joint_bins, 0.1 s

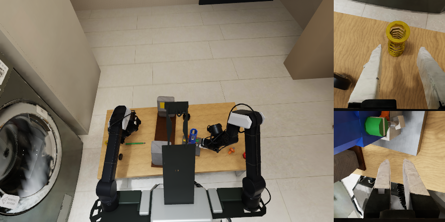R joints 24 104 -24 -38 10 32, 261 -155 366, 22 46 -86, -14 -86 -49, 15. L joints -8 136 -95 52 54 -128, 339 411 340, -21 83 -51, 97 24 0, 44. Camera -189 39 1439, 56 1 -83, -3 -100 -3

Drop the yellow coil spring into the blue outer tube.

128 128 128 128 128 128 38 130 129 131 122 130 132 108
